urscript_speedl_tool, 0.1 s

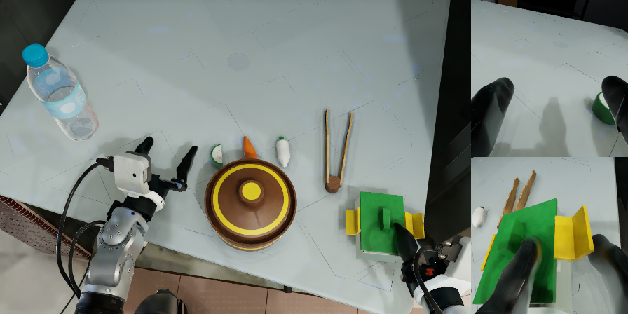R 269 630 174, -6 37 93, 91 40 -11, 33. L -111 622 318, 34 12 93, 93 -17 -32, 71. Camera 681, 0 90 44, 100 0 0

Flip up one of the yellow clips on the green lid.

speedl(in_tool([0.004, -0.003, -0.002, 0.01, -0.01, -0.16]), a=5) # right
rq_move(147) # right
speedl(in_tool([0.000, 0.000, 0.000, 0.00, 0.00, 0.00]), a=5) # left
rq_move(0) # left
